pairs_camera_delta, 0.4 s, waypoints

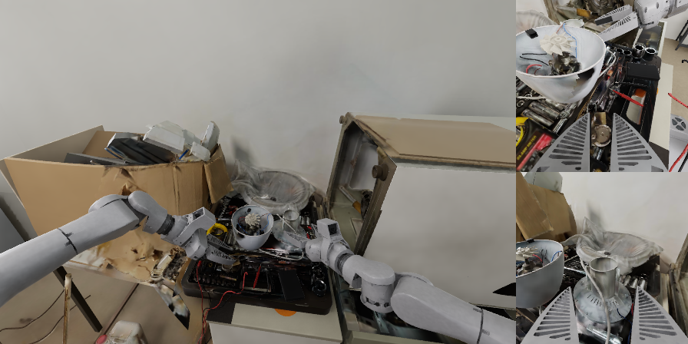R 155 218 773, -32 -8 95, 94 -15 30, 104. L -97 284 705, 64 56 53, 30 45 -84, 35. Base. Camera 644, 1 -88 -47

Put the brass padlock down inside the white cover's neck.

R: position x=-20 y=-6 z=+60 rotation rx=+0.1 ry=+0.0 rz=+0.1 grip=+1 | L: position x=+18 y=+27 z=+21 rotation rx=+0.1 ry=+0.1 rz=-0.1 grip=+2 | base forward=+0 left=+0 turn_left=+0.0
